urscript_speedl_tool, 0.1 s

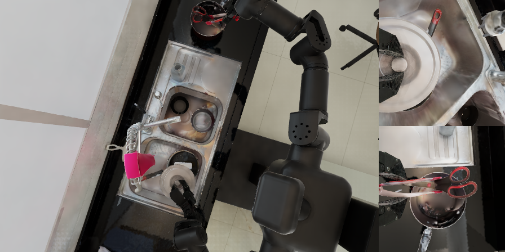R 166 1099 560, -22 97 8, 37 1 93, 28. L -61 1293 -233, -32 85 42, 79 -1 61, 27. Camera 1532, 0 100 5, 100 0 0

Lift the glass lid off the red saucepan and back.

speedl(in_tool([-0.003, -0.159, -0.010, 0.08, -0.34, -0.04]), a=5) # right
rq_move(255) # right
speedl(in_tool([-0.135, -0.242, -0.113, 0.03, -0.03, 0.00]), a=5) # left
rq_move(255) # left
